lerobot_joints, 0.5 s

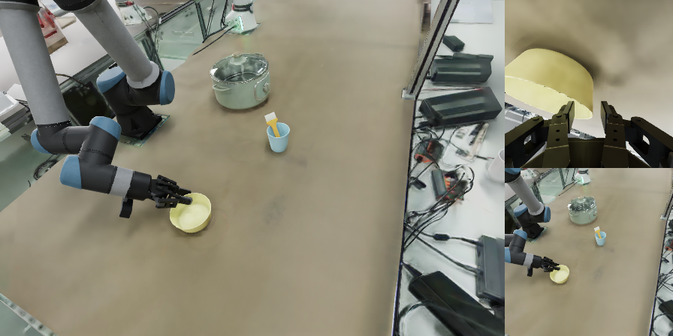R joints -252 -70 133 -136 -41 49, 422 -256 47, 66 41 -63, -68 69 -26, 33. Camera 838 -537 650, -34 56 -75, 91 41 -11
{"j1.pos": -251.8, "j2.pos": -69.9, "j3.pos": 132.7, "j4.pos": -136.0, "j5.pos": -40.7, "j6.pos": 48.8, "grip.pos": 38}

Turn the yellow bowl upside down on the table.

{"j1.pos": -251.5, "j2.pos": -69.5, "j3.pos": 132.6, "j4.pos": -135.6, "j5.pos": -40.7, "j6.pos": 48.9, "grip.pos": 1}
